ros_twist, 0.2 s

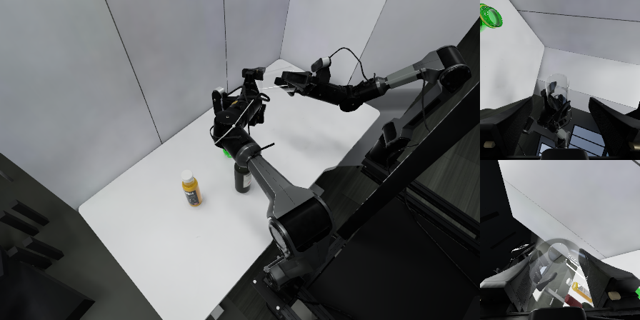R 332 -57 380, 77 58 27, 53 -33 -78, 68. L 335 41 401, 32 -91 -25, 24 -17 95, 99. Camera -14 484 894, 38 -40 -83, -72 -69 0

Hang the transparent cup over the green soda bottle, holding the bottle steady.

right_twist: {linear: {x: 0.000, y: 0.000, z: 0.000}, angular: {x: 0.01, y: 0.01, z: 0.00}}
right_gripper: {position: 0.063}
left_twist: {linear: {x: 0.019, y: -0.084, z: -0.042}, angular: {x: 0.02, y: -0.03, z: 0.00}}
left_gripper: {position: 0.099}
